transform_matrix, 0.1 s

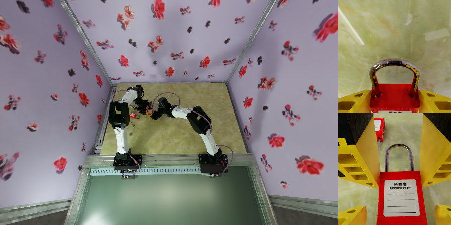R 369 146 62, 23 77 -60, 96 -29 -1, 59. L 381 184 63, -12 -35 -93, 96 -29 -1, 38. Camera -153 10 973, 49 0 -87, -2 -100 0
right matrix: 0.182 0.956 0.231 0.369 0.570 -0.294 0.767 0.146 0.801 -0.007 -0.599 0.062; gripper: 0.059
left matrix: 0.262 0.958 -0.117 0.381 0.891 -0.287 -0.351 0.184 -0.370 -0.013 -0.929 0.063; gripper: 0.038

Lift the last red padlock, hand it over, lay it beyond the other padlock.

right matrix: 0.179 0.956 0.234 0.367 0.567 -0.294 0.769 0.137 0.804 -0.005 -0.594 0.066; gripper: 0.060
left matrix: 0.261 0.959 -0.113 0.383 0.892 -0.284 -0.352 0.193 -0.370 -0.009 -0.929 0.066; gripper: 0.026
